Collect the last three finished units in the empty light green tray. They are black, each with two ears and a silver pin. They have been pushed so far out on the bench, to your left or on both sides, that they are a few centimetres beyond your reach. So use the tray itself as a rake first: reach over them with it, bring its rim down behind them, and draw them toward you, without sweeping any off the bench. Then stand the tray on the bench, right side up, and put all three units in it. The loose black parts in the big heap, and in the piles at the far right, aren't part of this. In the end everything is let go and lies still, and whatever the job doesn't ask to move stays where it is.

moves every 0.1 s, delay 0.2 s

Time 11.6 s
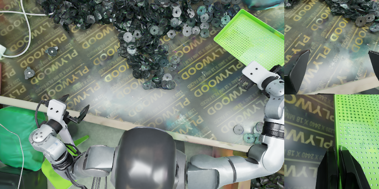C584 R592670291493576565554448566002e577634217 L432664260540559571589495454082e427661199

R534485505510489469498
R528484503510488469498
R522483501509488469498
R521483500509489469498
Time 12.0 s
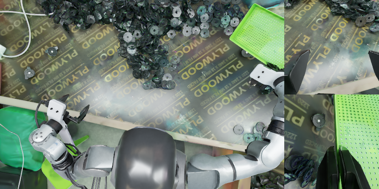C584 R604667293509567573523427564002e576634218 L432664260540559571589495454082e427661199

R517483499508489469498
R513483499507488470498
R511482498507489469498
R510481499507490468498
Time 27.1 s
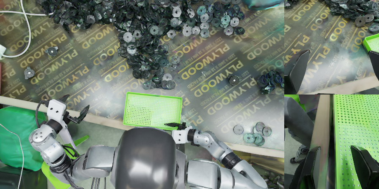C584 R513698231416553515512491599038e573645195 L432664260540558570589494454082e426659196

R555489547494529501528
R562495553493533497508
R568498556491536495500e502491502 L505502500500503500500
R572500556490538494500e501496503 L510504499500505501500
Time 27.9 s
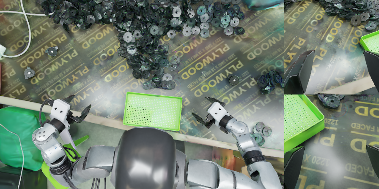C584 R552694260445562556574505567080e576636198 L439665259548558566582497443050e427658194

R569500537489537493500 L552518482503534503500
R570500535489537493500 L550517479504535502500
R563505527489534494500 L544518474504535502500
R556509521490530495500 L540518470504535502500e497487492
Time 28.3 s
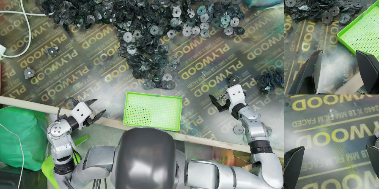C584 R573694275476572565595504530080e577638205 L455672254566560545555502416046e428656190

R540509511493521496500 L534518466504534501500e495484492
R529508504496513497500 L530518464504534500500
R518503500499506497500 L527521469505529499500
R512497503501503498500 L524525471503525499500
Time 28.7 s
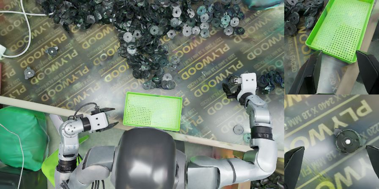C584 R586699279494579561600504505080e576641213 L467678243577561517515508402046e428654188

R508493505502502498500 L521528479502516498500e495496504
R507492505502502498500 L519528486501510498500e495498505
R507492505502502498500 L515522492500504497500
R506492506503501499500 L513515496500501497500
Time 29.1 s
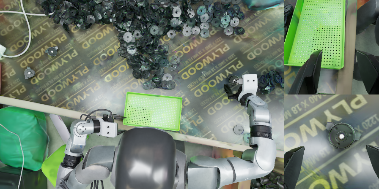C584 R587700279496580560600503503080e576642213 L473689235577563500490511401046e427654189

R506492505503501499500 L508506497499500497500
R505494503 L506501498499499497500
R502497502 L504498499499499497500
L504497499500499497500
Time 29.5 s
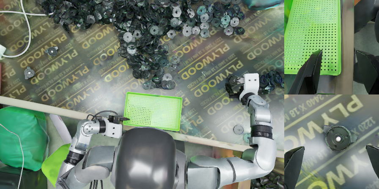C584 R588699280497579561600502502080e576642214 L475693234577563498489511401046e427655190

L504497499500499497500
L504497499500499497500
L504497499
L503497499
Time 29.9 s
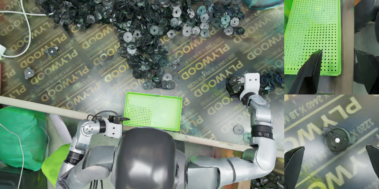C584 R588698280498579562600502502080e576641214 L475693234578563499489511401046e427655190

L502498499
hold
hold
hold
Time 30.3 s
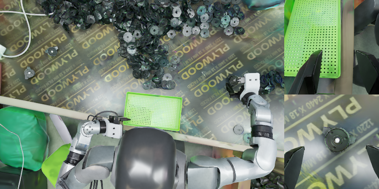C584 R588698280498579562600501502080e576641214 L476692234579561499490511401046e427655190

L502505500
L505511500
L507521500500501501482
L509528499500501501482
L508528498500501501490
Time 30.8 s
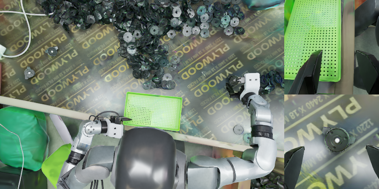C584 R588698280498579562600501502080e576641214 L478695234580560499490512401038e428657190

L506525498
L502518498
L500512499
L499507499
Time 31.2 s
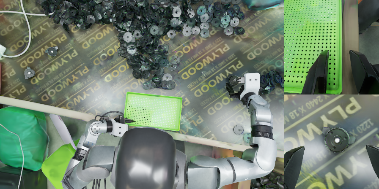C584 R588698280498579562600501502080e576641214 L480703234580560499490511401028e430660192

L500504500
L500502500500501501472
L500501501500501501472
L499501501500500501486
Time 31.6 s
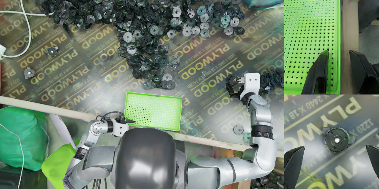C584 R588698280498579562600501502080e576641214 L480704234580561498490511401014e431661192

hold
hold
hold
L499496500
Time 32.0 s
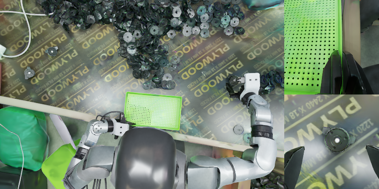C584 R588698280498579562600501502080e576641214 L480704234580561499490512401003e431661192

L500490500
L497476500
L496463501
L489454503
L482452504
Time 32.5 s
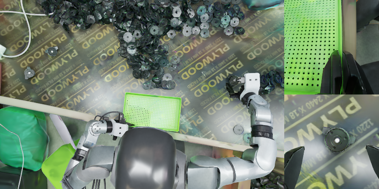C584 R588698280498579562600501502080e576641214 L479699233578563497489509401003e429658191

L482461505
L487470505502500498498
L493483504e493487501
L497491502e494490501
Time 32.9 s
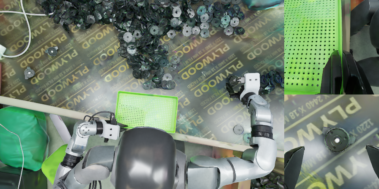C584 R588698280498579562600501502080e576641214 L473686234578562497489510401003e426651189

L500496502
L501497504502498498498
L501498503
L501498503
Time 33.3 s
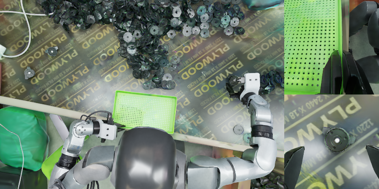C584 R588698280498579562600501502080e576641214 L472684233578562497488509401003e424649189

L500498502
hold
hold
hold
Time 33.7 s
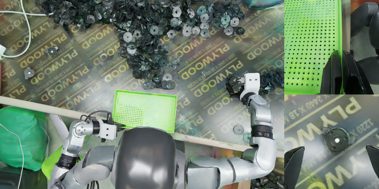C584 R588698280498579562600501502080e576641214 L472683234579561498489511401003e424649189

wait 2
L501500506503500500498
L503499512506499500498
L507497529513497499498
L510496542517495499498
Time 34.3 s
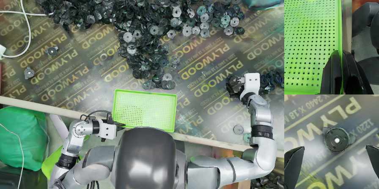C584 R588698280498579562600501502080e576641214 L472683236580561501490514401003e424651191

L512496555522493500498
L511496560525491501498
L508496564527490504498
L505496565527490506498
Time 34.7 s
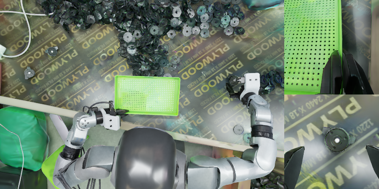C584 R588698280498579562600501502080e576641214 L477680254580556523498540409003e425657199

L500496564527490509498
L496496561526490510498
L490496559526489513498
L488494559526489515498
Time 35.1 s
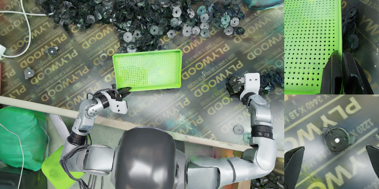C584 R588698280498579562600501502080e576641214 L478678277572549549504568427003e427664211

L483491557525489518498
L480488554524490519498
L474484551523489521498
L471479549522489522498
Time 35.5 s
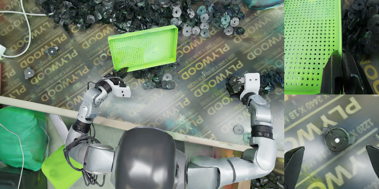C584 R588698280498579562600501502080e576641214 L474676296556543570498586449003e428665222

L467474547521489523498
L462470545520488524498
L458469540519488526498
L455469536518487526498
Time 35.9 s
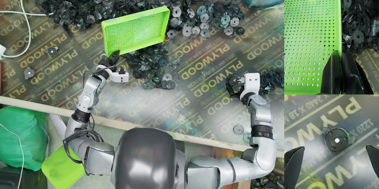C584 R588698280498579562600501502080e576641214 L464670312537537585479592469003e428663230

L450468532516487527498
L447466528515487528498
L444466522514488529498
L444466516512488529498
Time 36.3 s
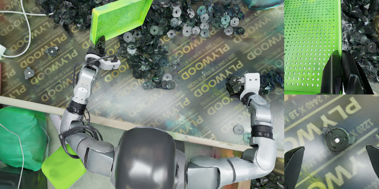C584 R588698280498579562600501502080e576641214 L448663323514531594453586478003e426657235

L440467509511488529498
L438466504510488530498
L436470495509489530498
L436474488507489530498
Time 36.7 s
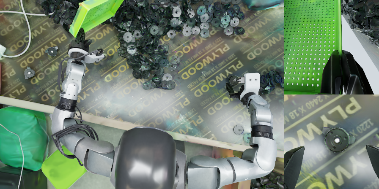C584 R588698280498579562600501502080e576641214 L428657326493524597429567478003e422650235

L437476479507490529498
L438473474508490529498
L440476463508491529498
L443477457508491529498
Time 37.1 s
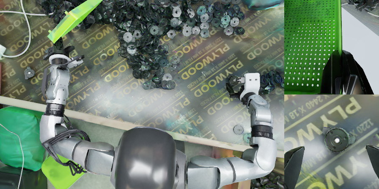C584 R588698280498579562600501502080e576641214 L406659317475520595413538469003e418644227

L452477451508493528498
L463475450509496527498
L472477456509498524498
L477482462508499521498
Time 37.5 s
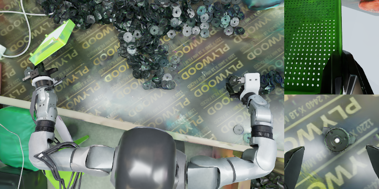C584 R588698280498579562600501502080e576641214 L385663296460514591409508459003e415639215

L483490480505500516498
L485499493502500511498
L490506507500501506498
L491510511499501503498
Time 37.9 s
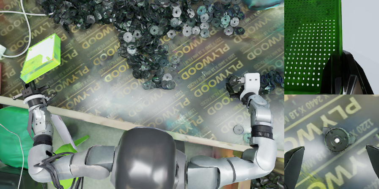C584 R588698280498579562600501502080e576641214 L379663286457504590410495457003e415641208

L493507510
L494504506498500503498
L496498504500500503498e499497507
L498493504501500503498
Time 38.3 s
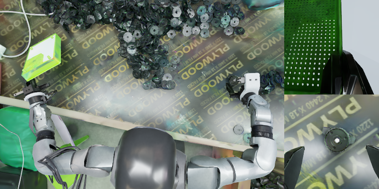C584 R588698280498579562600501502080e576641214 L376669289458507590409494458003e416645212

L498489503503500503498
L498487503504500503498
L498487504503500503498
L498487504503500503498
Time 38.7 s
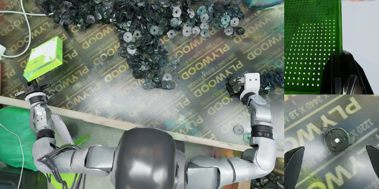C584 R588698280498579562600501502080e576641214 L377670289458509590409494459003e416644213

L498489503503500503498
L499492502503500502498
L500495501
hold
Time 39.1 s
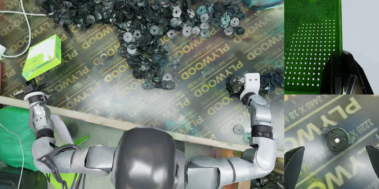C584 R588698280498579562600501502080e576641214 L376667290458505591409493458003e416644213

hold
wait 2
L500506500
L500511500499500500498
L500519500
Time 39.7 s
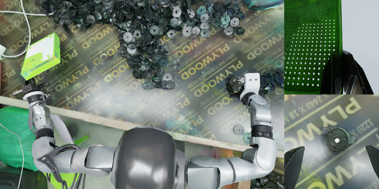C584 R588698280498579562600501502080e576641214 L376667290458504591409493458003e416645214

L501523499
L501519497
L501512496
L505506487498503501498
